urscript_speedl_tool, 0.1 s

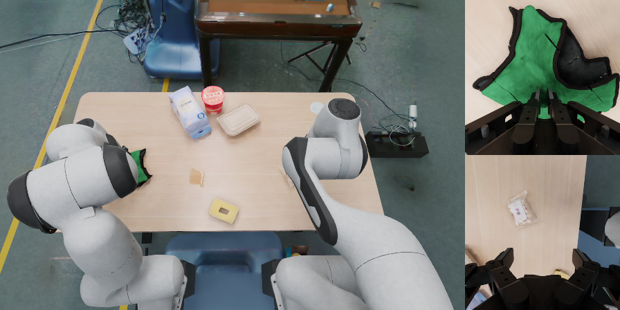R 258 805 339, 1 100 0, 3 0 -100, 85. L -459 1058 445, 0 100 2, -60 2 -80, 10. Camera 1105, 2 91 42, 100 -2 0

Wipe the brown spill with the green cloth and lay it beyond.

speedl(in_tool([0.000, 0.000, 0.000, 0.00, 0.00, 0.00]), a=5) # right
rq_move(0) # right
speedl(in_tool([0.000, 0.000, -0.109, 0.00, 0.00, 0.00]), a=5) # left
rq_move(255) # left
